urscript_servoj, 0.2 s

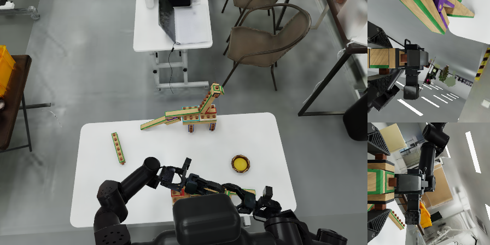R joints 7 -51 53 -81 -64 -44 58, 245 -122 247, 33 94 11, 88 -26 -40, 85. L joints -42 21 -73 -59 133 69 -8, 246 -129 252, -36 -93 -11, 35 -24 91, 43. Camera 7 38 1464, 45 -2 -89, -7 -100 -1
servoj([0.1211, -0.8838, 0.9193, -1.4086, -1.1222, -0.7626, 1.0167]) # right
rq_move(45) # right
servoj([-0.7332, 0.3666, -1.2823, -1.0261, 2.3215, 1.1985, -0.1477]) # left
rq_move(150) # left

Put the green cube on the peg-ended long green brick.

servoj([0.1203, -0.8795, 0.9190, -1.4029, -1.1191, -0.7705, 1.0181]) # right
rq_move(146) # right
servoj([-0.7339, 0.3670, -1.2823, -1.0260, 2.3206, 1.1987, -0.1478]) # left
rq_move(255) # left
